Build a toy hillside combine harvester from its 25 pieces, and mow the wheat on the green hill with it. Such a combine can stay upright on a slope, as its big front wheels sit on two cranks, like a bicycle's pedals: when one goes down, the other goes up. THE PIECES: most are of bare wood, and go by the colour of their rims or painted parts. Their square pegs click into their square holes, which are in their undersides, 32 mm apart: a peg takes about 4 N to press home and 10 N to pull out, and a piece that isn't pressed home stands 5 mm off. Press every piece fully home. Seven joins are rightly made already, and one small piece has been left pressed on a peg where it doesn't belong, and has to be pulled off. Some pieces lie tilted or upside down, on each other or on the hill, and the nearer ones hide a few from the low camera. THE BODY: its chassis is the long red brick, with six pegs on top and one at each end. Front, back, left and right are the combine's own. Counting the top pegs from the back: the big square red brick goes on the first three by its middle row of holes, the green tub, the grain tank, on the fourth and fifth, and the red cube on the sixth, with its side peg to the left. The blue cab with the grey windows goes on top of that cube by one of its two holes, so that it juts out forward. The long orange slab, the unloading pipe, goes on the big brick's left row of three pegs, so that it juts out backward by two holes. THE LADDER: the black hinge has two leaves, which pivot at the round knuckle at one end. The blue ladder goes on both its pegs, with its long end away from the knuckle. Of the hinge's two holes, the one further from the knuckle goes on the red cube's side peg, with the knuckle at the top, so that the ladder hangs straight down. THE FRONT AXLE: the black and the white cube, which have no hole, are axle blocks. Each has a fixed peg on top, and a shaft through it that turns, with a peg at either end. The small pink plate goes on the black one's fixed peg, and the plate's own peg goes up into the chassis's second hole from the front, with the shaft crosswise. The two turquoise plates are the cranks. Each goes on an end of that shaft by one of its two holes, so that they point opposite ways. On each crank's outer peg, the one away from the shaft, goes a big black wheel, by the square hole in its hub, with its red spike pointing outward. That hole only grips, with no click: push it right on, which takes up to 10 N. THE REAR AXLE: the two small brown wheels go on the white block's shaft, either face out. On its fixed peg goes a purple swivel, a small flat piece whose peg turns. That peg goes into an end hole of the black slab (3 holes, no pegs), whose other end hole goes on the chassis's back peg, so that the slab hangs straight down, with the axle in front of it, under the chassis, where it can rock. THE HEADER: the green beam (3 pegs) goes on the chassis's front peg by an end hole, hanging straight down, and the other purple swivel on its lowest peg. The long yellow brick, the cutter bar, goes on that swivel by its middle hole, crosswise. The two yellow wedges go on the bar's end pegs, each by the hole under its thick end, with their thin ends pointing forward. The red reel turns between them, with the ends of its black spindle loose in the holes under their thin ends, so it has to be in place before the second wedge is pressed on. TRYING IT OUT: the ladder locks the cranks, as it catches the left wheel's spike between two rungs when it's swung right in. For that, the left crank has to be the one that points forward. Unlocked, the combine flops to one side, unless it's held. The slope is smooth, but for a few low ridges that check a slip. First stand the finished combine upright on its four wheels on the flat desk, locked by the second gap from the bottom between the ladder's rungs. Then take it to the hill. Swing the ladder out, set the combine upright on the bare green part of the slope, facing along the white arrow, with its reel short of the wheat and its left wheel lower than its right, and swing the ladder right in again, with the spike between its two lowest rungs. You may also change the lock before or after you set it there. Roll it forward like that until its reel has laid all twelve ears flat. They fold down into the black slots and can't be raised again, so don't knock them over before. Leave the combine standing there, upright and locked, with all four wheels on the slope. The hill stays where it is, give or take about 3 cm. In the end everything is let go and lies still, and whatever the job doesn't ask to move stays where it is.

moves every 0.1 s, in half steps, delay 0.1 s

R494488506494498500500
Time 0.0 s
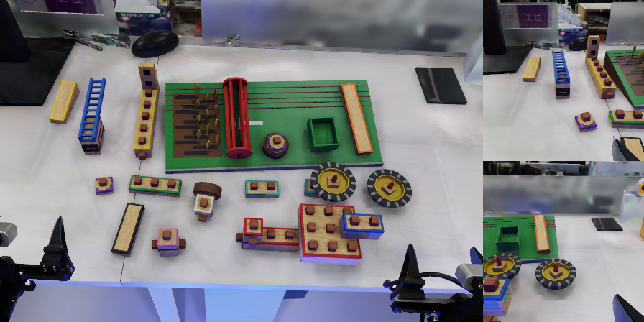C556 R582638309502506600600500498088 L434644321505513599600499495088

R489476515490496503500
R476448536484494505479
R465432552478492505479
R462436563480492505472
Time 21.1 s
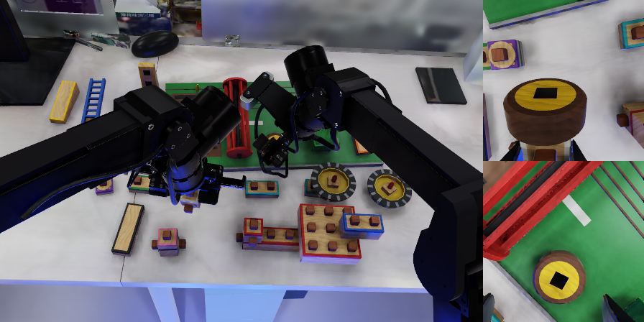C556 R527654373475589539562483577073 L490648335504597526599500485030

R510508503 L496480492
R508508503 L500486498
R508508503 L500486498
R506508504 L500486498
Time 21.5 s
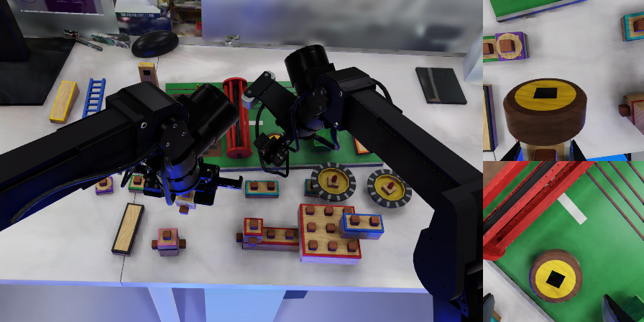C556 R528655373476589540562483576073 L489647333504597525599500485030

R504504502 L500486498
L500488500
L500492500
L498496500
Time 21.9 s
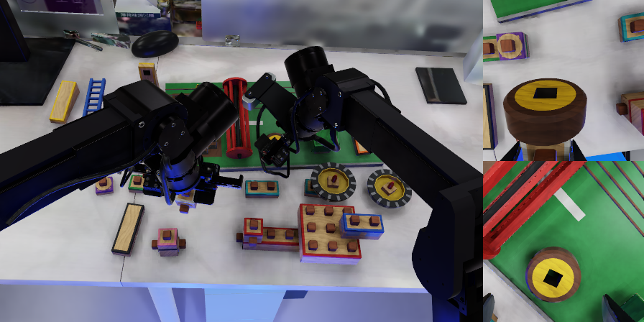C556 R528655373478589539563482576073 L490645333504597526599500485030

hold
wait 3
R500512504
R498522506
R499532510502502500500
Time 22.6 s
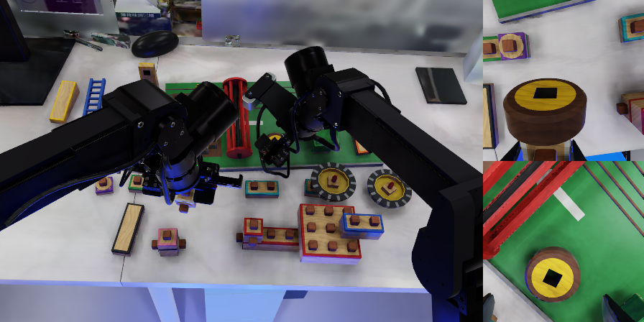C556 R529656374478589539563482576073 L489645333504596526599500485030

R499536510
R497532512
R497520508
R498516506
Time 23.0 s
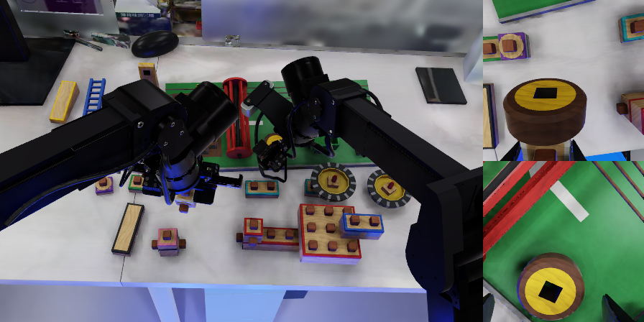C556 R528662375478589540563482575073 L489645333504596526599500485030

R498514506
R498518506
R498520506500502500500
R498514504
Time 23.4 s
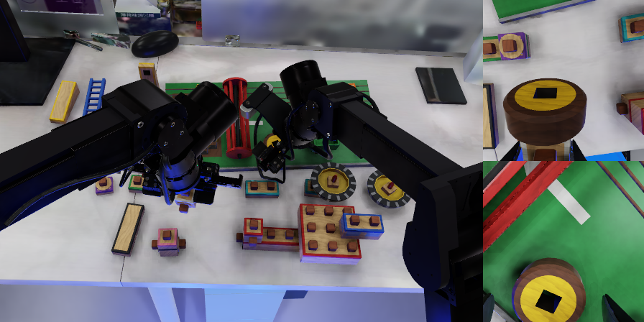C556 R528664376478589540564482575073 L489645333504596526599500485030

R498512504
R498514504
R498512504
R500508502
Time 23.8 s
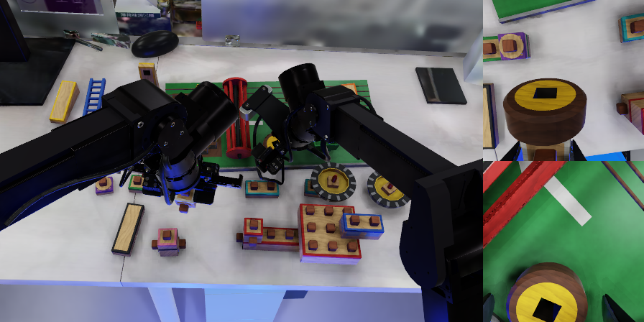C556 R528667377479589540564482574073 L489645333504596526599500485030

hold
R498502502500500502460
R498502500500500502460
R498500500500498502460
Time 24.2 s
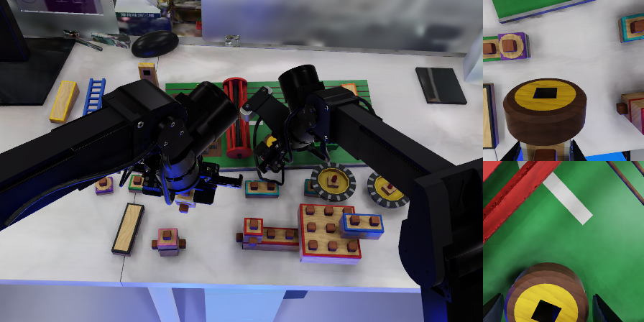C556 R528667377479589540564482574055 L489645333504596526599500485030

R498500500500498500460
R498500500500498500460
R498500500500500500460
hold
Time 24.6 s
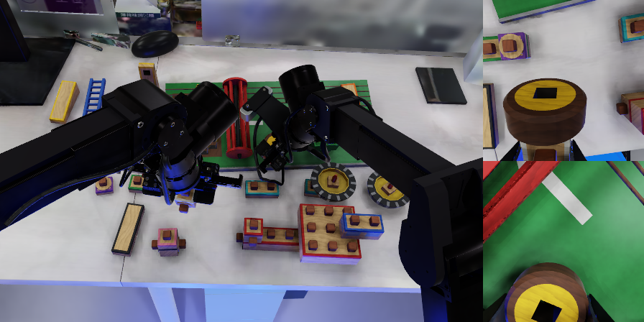C556 R528667377479589540565482574051 L489645333504596526599500485030

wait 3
R500490500 L498502500498492494490
R500480498 L494506500493486490490
R491460487502492502490 L488512501483468477490
R482444475502484504490 L482516501476456467490
R461428456507466510490 L480514501472446462490
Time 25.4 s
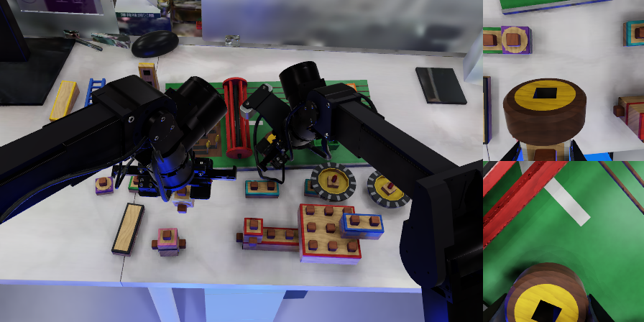C556 R528664376477589540563482576051 L487646333509597521600491499030

R446424441509452511490 L484512501469444458490
R437428428511440515490 L488510499467442456490
R433432420513436517490 L488506499467442458490
R429442420517434519490 L488508499465442458490
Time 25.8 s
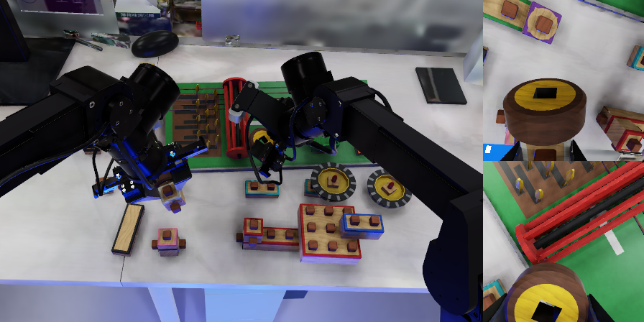C556 R519651365459584535540482590051 L483647335526596510588472538030

R423448423521434519490 L488510501465444456490
R413466423523434521490 L488518501465444454490
R407478424523436523490 L488520503465444454490
R407486422526438524490 L486520503463446454490
